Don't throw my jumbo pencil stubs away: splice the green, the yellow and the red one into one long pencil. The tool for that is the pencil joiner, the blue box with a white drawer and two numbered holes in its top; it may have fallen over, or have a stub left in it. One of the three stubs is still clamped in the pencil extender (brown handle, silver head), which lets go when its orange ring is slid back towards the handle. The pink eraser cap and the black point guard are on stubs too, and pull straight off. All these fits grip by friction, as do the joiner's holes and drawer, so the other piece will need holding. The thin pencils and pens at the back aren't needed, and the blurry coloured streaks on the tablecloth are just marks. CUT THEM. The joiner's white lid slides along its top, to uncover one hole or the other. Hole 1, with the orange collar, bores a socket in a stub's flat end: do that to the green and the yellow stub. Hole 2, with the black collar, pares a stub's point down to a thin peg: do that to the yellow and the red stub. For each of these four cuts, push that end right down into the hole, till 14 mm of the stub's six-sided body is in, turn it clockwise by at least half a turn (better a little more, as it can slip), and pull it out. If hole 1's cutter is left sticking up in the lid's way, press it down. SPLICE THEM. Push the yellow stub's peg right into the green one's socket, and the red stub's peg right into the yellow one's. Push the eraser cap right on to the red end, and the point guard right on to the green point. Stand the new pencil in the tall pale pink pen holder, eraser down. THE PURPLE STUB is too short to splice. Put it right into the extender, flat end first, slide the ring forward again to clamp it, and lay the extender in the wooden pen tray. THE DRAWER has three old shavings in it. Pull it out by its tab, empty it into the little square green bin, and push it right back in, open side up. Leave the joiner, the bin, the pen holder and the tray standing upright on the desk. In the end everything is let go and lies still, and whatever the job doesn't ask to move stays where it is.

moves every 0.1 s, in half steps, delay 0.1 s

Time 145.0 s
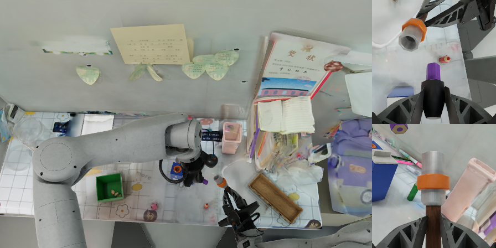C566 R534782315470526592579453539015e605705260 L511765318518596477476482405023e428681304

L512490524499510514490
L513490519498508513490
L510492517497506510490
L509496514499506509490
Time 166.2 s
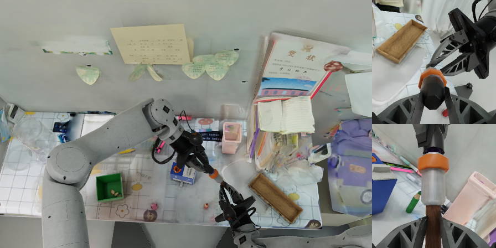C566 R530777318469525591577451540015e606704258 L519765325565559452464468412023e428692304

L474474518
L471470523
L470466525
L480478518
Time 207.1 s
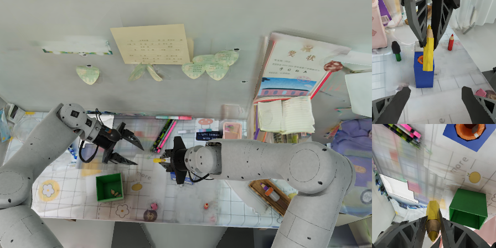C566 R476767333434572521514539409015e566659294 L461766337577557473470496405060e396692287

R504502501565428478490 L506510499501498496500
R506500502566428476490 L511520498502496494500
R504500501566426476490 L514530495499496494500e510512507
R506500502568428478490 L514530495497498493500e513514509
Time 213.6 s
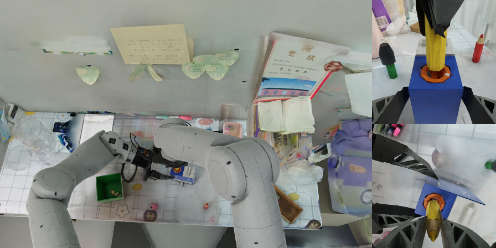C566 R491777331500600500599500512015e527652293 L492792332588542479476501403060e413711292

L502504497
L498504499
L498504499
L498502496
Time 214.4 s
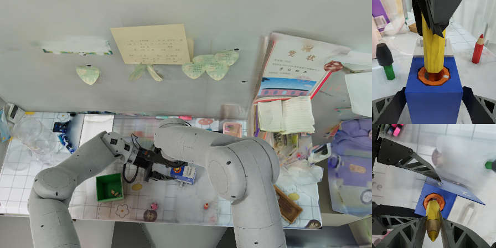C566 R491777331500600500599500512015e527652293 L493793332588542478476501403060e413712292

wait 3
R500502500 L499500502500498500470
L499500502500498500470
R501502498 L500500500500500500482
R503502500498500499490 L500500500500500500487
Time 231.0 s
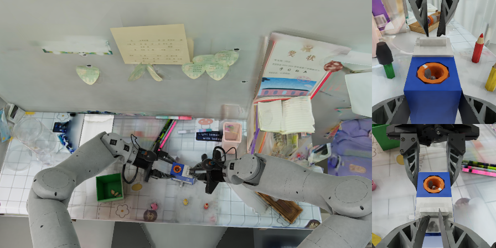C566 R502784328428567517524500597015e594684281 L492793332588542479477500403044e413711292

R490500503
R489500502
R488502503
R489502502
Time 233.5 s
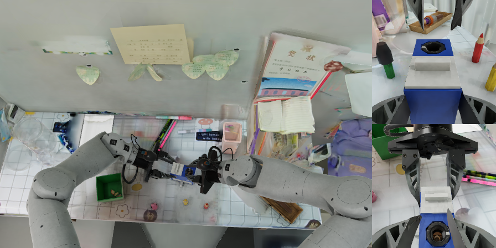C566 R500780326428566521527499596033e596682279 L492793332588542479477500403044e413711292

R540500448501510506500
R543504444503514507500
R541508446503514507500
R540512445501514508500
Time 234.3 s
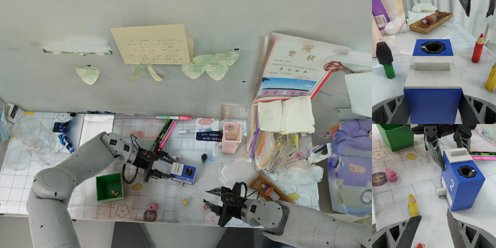C566 R516782306427557538545497589033e611686255 L492793332588542479477500403044e413711292

R530526455500514507500
R521530471500512507500
R513532482501510508500
R509532484501508506500
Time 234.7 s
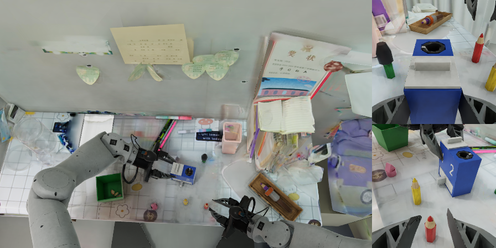C566 R521787300428551547554498584033e612690250 L492793332588542479477500403044e413711292

R507526487500506503500
R504520491500506503500
R505516494
R503514492500502503500
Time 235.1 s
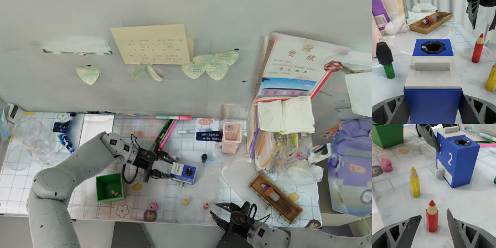C566 R522792298429549550558499582033e611693253 L492793332588542479477500403044e413711292

R504512495502504504500
R505514494
R502512494500504500500
R501506498
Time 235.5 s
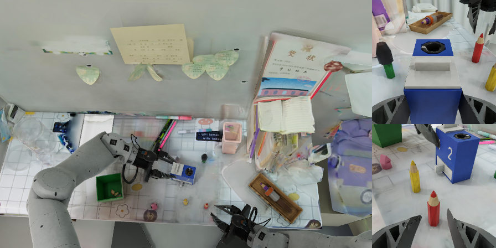C566 R523794298430548553560500580033e610695255 L492793332588542479477500403044e413711292

R498500496
hold
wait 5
R491508509
R484514515
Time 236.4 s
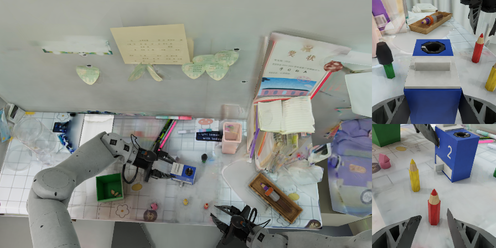C566 R522795298430548553561500580033e609696256 L492793332588542479477500403044e413711292

R478514516
R486508509
R488506506
R490508507
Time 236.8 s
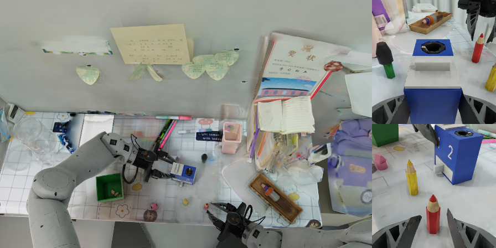C566 R519797300430547553560500580033e607698260 L492793332588542479477500403044e413711292

R489510509
R490508507
R490508507
R490508507
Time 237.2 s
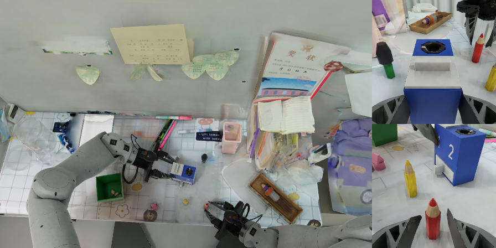C566 R517798302430547553560500580033e605699263 L492793332588542479477500403044e413711292

R494506505
R497504500
hold
hold
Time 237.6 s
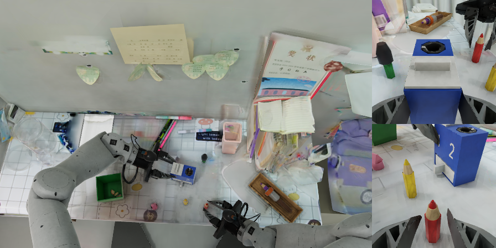C566 R516799302430548553560500580033e605700264 L492793332588542479477500403044e413711292

hold
hold
R499500502500498503467 L500500500500500500519
R499500502500498503467 L500500500500500500519
R502502501500500500481 L500500500500500500514
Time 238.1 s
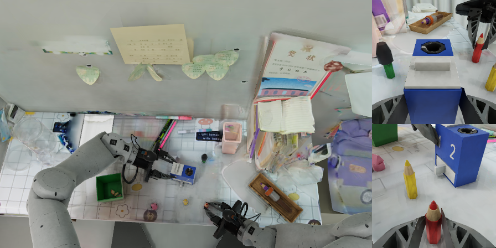C566 R516799303429547553560500580017e604701264 L492793332588542479477500403054e413711292

R500500500500500497486
R500500500498500499486
R501502498500500500486
hold
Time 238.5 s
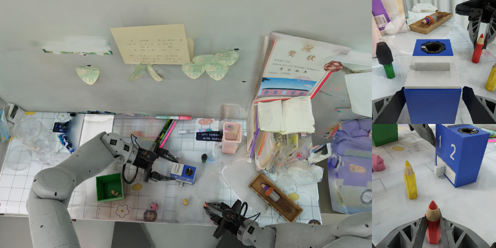C566 R516799303429547553560500580015e604700264 L492793332588542479477500403062e413711292

hold
hold
L493492503
L485482504
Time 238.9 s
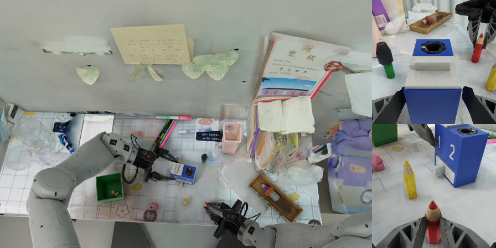C566 R516799303429547553560500580015e604701264 L492793332588542479477500403062e412711292

L481476506
L484476505
R499472502 L482468502500496497500
R496446505500502503490 L480460498498494496500
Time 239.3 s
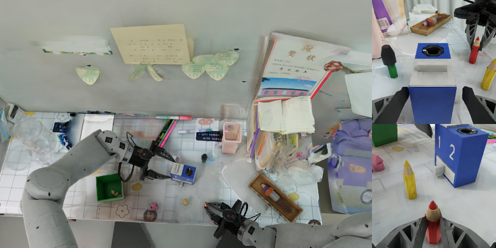C566 R516798302429547553560500580015e605700264 L489789332588542479477500403062e409708292

R492444514504506508490 L484468498497494498500
R490462517504506508490 L494480498498494499500
R490470517504506508490 L500486497500496497500
R490470520506506509490 L496490495500496497500
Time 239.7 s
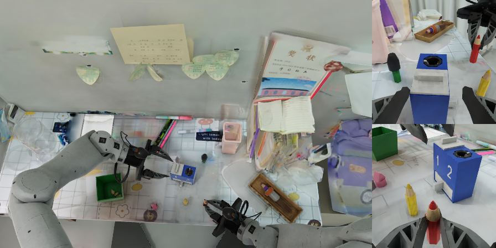C566 R514790304429544555562501579015e607697261 L487784332590540483481499402062e404705289

R489472519506506509490 L496490495
R488472516506506509490 L497488493497496498500
R485470517505504511490 L496490495
R488476513504502508490 L498492496498496499500
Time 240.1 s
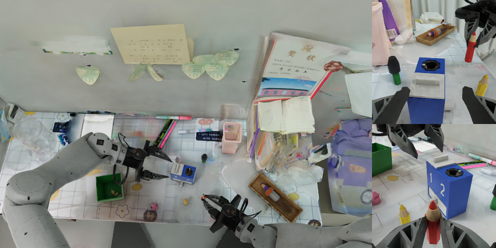C566 R513785308429537560565502576015e607697261 L486782331591539484484498401062e401704288

R489476515504504508490 L499490494498494499500
R487472515504504508490 L500488490497494498500
R485470517504504508490 L500488490498494496500
R487470518505506511490 L500488490498494496500
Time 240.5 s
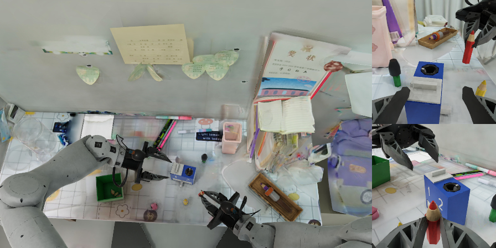C566 R511781310429533563567503574015e606697262 L486780330592537488488497401062e398703286

R487470518505506511490 L500488490497494498500
R487474515506504509490 L500490490497494498500
R485472517506504509490 L501488491498494496500
R487474515503504510490 L501490491497494498500
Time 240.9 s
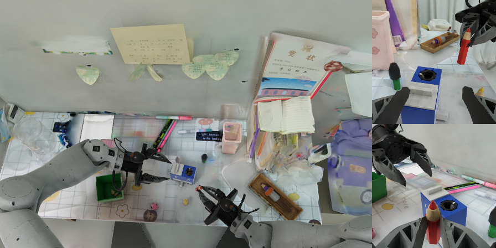C566 R509776314430526566569505572015e606698263 L486778328593535491492496400062e395701284

R488472516505504511490 L501490491497494498500
R487472518506504509490 L500490493498494496500
R485472517506504509490 L499490492498494496500
R487470515505504511490 L500490490497494498500
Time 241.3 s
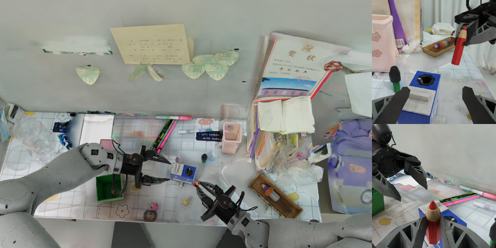C566 R507771317430520569571507570015e605699264 L487776327594533495497495400062e393701281

R487472515505504511490 L501490488497494498500
R488472516506504509490e500510497 L501490491497494498500
R489474515504504508490e500510493 L500492493497496498500
R496486509482506524490 L501486488496492495500e482502477
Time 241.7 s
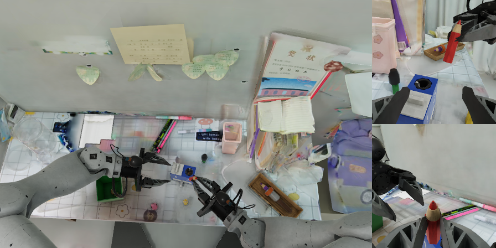C566 R504766320431513571573510568015e604701265 L487774325595532498501493400062e390700279

R499494504463508540490 L502480484495486494500e475500467
R499494502461508543490 L502478477493486493500
R497494500461506543490e507510480 L502478477494488491500
R497494500462506542490e511514471 L501478481494486491500
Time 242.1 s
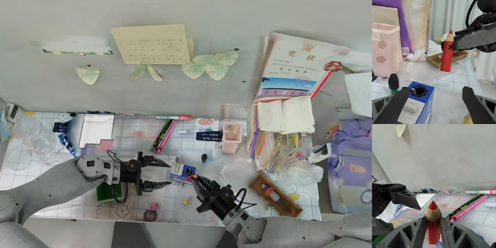C566 R504766320432512572569545557015e604701264 L487770323596528506509489401062e387699274

R503496502466508537490 L501480481493488493500
R500496500474504528490 L502484484495492494500
R502494501477504528490 L503488485496492495500
R502496504473506530490 L503488485496492495500
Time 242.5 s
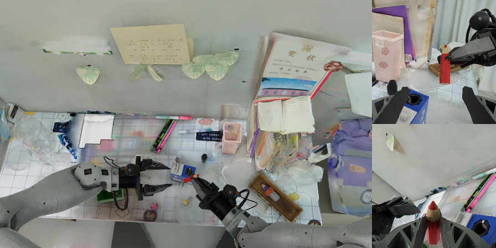C566 R504765320431512572555573541015e606704260 L488766320596523513516486402062e384698269

R502498504474506528490e506512475 L503488485495492494500
R502496501477506525490e506512475 L502488487496492495500
R503498502479506522490 L502490487495494496500
R502496501477504525490 L505492489495496496500
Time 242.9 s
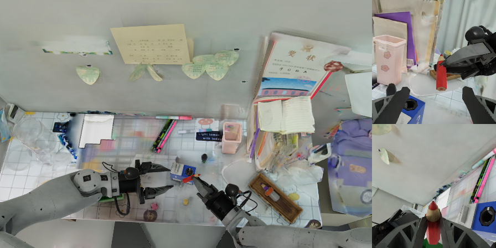C566 R504766320432512572541588524015e607706256 L488764318596520518521483404062e382698267

R500496503476504527490 L506494492498496496500
R503496502477504525490 L507496490498496496500
R503496502480504525490 L507496490497496498500
R503496502480506525490 L509496491497496498500
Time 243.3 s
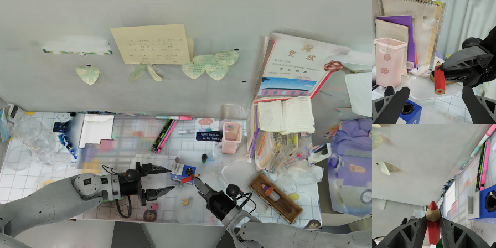C566 R504765320431512572523597506015e607707254 L489763317596518520524481405062e381698266

R500496503485504517490 L505496494
R500496503487502515490 L506500495
R502496504483504517490 L508500499
R503496502482504519490 L512502497
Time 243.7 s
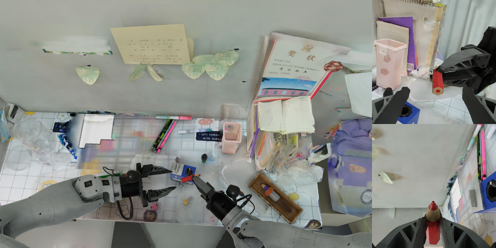C566 R504766320432512572510599493015e607707253 L490762317596518522525480405062e381698265

R500494500482504522490 L512500497
R502496501482504522490 L512500497498500499500
R502496501483504520490 L512500497
R502496504484504518490 L512500497
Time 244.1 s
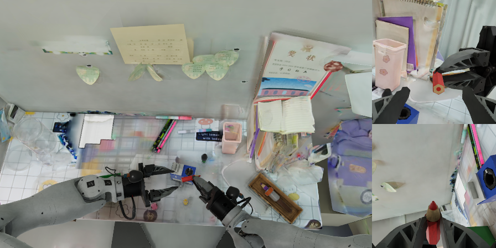C566 R504765320432512572495598479015e607708252 L492762317596518522526480406062e382698266

R502496504491502509490 L510500497
R502496504 L504500498
R503496502
R500494503
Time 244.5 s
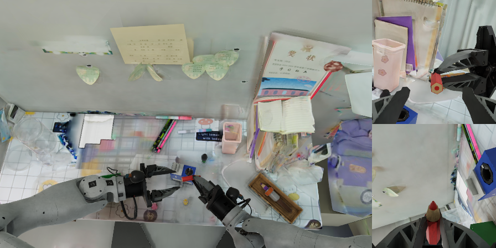C566 R504766320432512572489596473015e607708252 L493762317596518522526479406062e382698267

R500494503
R500496503
R502496504
R502496504
R502496504
R500496503
R500496503
R500496503
R500496503
R500496503
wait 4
L507500500501498498470
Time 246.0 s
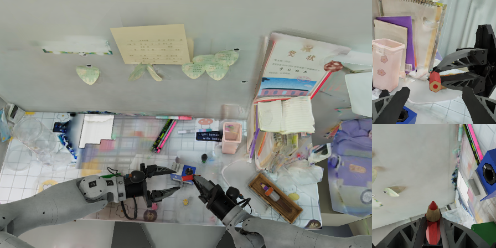C566 R504765320432512572489596474015e607708252 L493762317596518522525479406062e382699267

L514502501501498498470
L516504499500500500483
L516502499
L513502499
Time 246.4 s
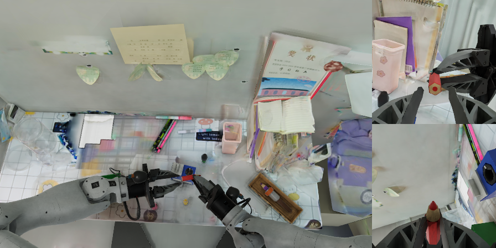C566 R504765320432512572489596474015e607708252 L496763317596517523526479406033e383700268

L513502499
L510502500
L507502500
L506504502
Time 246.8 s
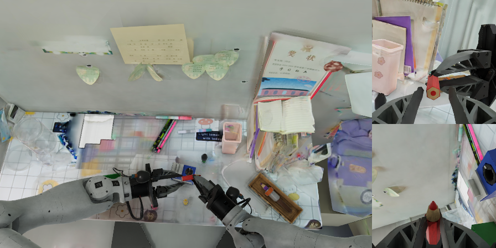C566 R504765320432512572489596474015e607708252 L498763317596517523526479406033e384700269

L506504502
L509502501
L509502501
L509502501
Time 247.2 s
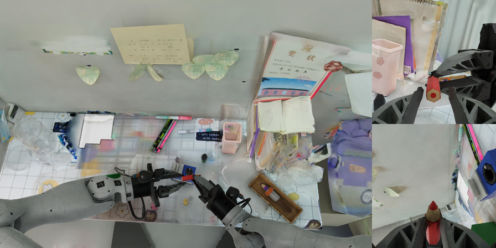C566 R504765320432512572489596474015e607708252 L499763318596517523526479406033e385701270

L509504501
L509504501
L509502501
L508502503
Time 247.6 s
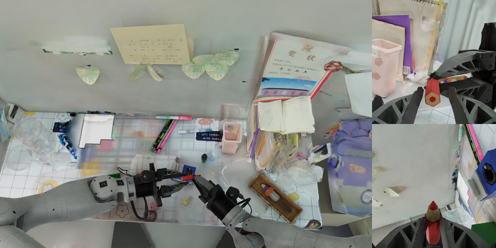C566 R504765320432512572489596474015e607708252 L501764318596517523526479406033e386702272

L505502504
hold
hold
hold
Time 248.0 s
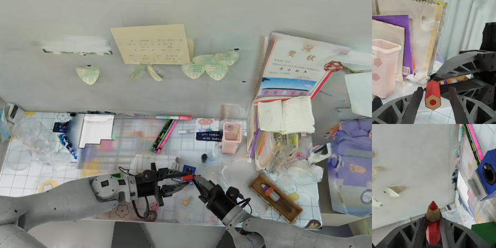C566 R504765320432512572489596474015e607708252 L502764318596517523526479406033e386702272

L500500500500500500468
L500500500501500498468
L500500500500500500482
L498500499500500500487
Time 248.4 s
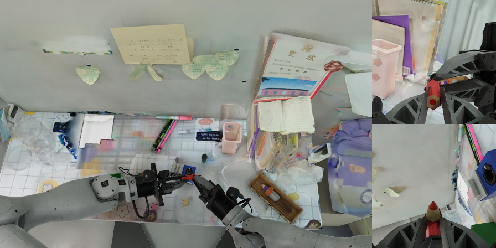C566 R504765320432512572489596474015e607708252 L502764318596517523526479406014e386702272

L498500499500500500487
L498500499500500500487
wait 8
R500500500500500500530
R502500501500500500530
R500502500500500500523
R500502500500500500505
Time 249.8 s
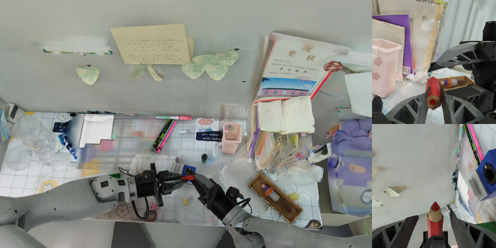C566 R504765320432512572489596474041e607708252 L502764318596517523526479406014e386702272

hold
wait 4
R510500490
R516498482
R522498476
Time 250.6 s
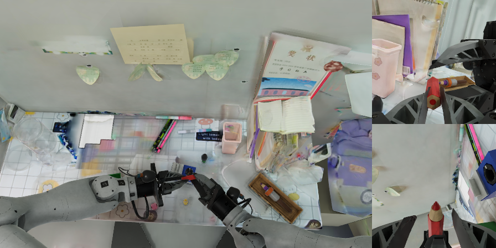C566 R505765320432511572489596474043e608707251 L502764318596517523526479406014e386702272

R520498475
R518500481
R512504479498494496500 L502502504500500510490
R513504475497488493500 L501502506500502520490
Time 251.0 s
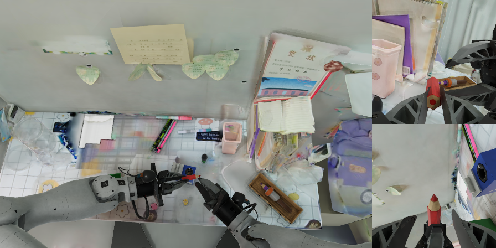C566 R508764315431512572489596474043e610704247 L502764318596518523526479406014e386702272

R514504478497490493500 L500496507502502521490
R511508478497486490500 L499496512504502522490
R504512474495480486500 L500498510501502526490
R506508485498486489500 L500496510502502518490
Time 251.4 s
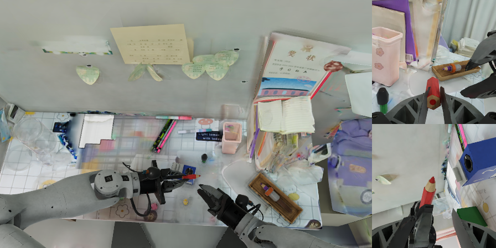C566 R510766310425518563498596471043e612700244 L502766319592534521528484405014e385698273

R504500495531486471500 L500494510501502523490
R502500497561482450500 L500502510501504533490
R504498501571482446500 L506492512502506531490
R502498501571482446500 L505492514502506531490
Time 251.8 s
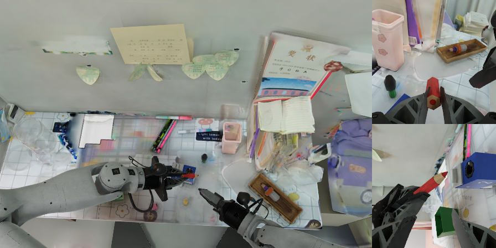C566 R510767308423521560527596501043e612698243 L502767321583553519528489405014e386693275

R502500501571482446500 L506492512501506530490
R502500501571482446500 L507492510500506527490e520488527
R502502501570482444500 L507494510500506527490e523490529
R502500501570482444500 L506496509500506527490
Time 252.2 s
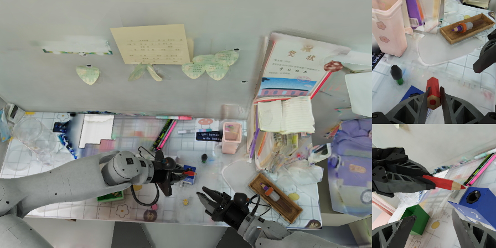C566 R510767308423521560558563552043e612698243 L502767323570570515526495404014e390689281

R499498502571480446500 L506496512501508530490
R499496502571480446500 L505496514501508530490
R503510507539482467500 L507496515500508527490
R505522511506484485500 L505498514498506526490
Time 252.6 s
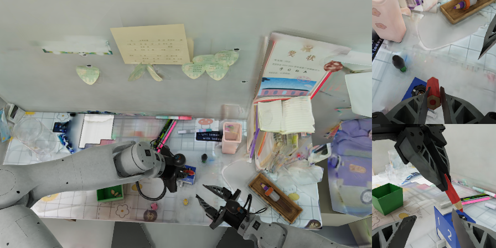C566 R510767308422521559561506579043e612698244 L502768324553584511522499402014e397686288

R505516514499490492500 L504496508500504517490
R504512515499488494500 L505496506500506517490
R502520514499484492500 L500502507497506525490
R505516516500490493500 L504500508499504519490e549456528
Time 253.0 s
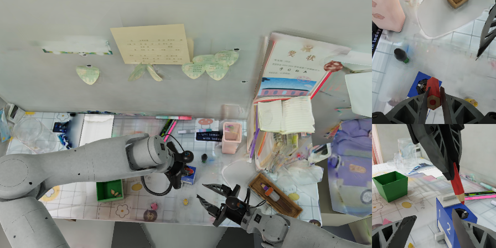C566 R510771310418527550553503585043e612697246 L502768326540591508518501402014e405682294

R504514515499490494500 L504500508498506520490e559446528
R504520515499486492500 L495500514498508530490
R505514516500490493500 L502496511499506522490
R504512518501492496500 L504500508498504516490
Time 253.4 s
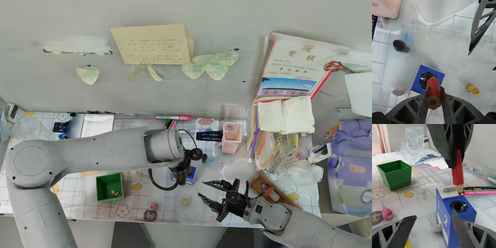C566 R511775312415532543545501589043e611698249 L502768327525597505513502401014e417673299

R503518520499488494500 L498504506497504518490e561450512
R504520525499488494500 L500502507499506519490e572442510
R505514521499492494500 L495496511500504517490
R504512518499494494500 L499500509499502512490
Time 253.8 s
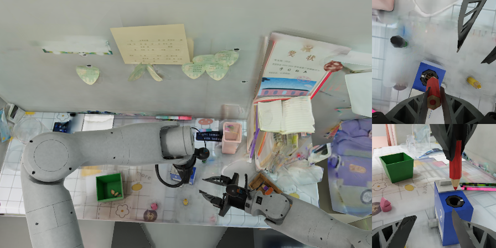C566 R512779316413535536538501592043e609699254 L502768328513599502510501400014e427666302

R503512517501492496500 L499504504500502510490
R503514520500492497500 L496504505500502510490e548462498
R503512520500494497500 L498504503499502509490e554456494
R503510517500494497500 L495500511500502510490
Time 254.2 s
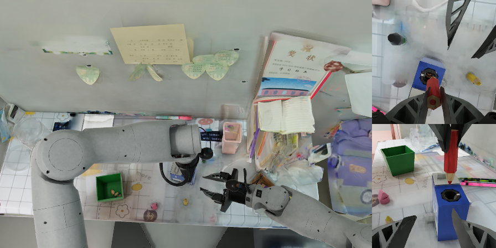C566 R512782318413538530533501594043e608700257 L503769328507600500508500400014e435662302

R502508514501494498500 L497500508500502507490
R502508514501496498500 L496504505e532476493
R501506513501496498500 L496508502e534472490
R501504513 L494506505
